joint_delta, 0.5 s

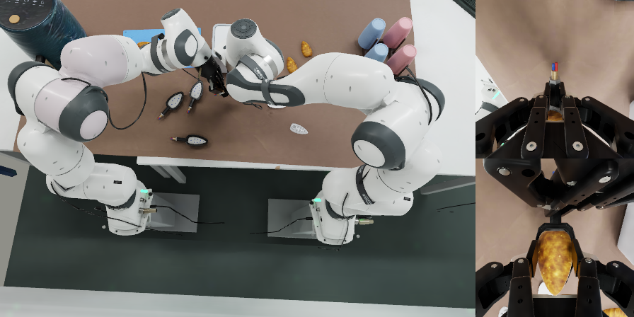R joints -10 7 55 -124 -5 131 -44, 386 -3 107, 0 6 -100, 100 7 0, 40. L joints -6 9 -30 -128 -38 127 -100, 386 40 72, -33 -46 -83, 93 -3 -36, 15. Camera -142 -28 1145, 24 1 -97, 4 -100 0

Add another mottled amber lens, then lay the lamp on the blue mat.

R500509500505496501501466 L500500500500500500500485
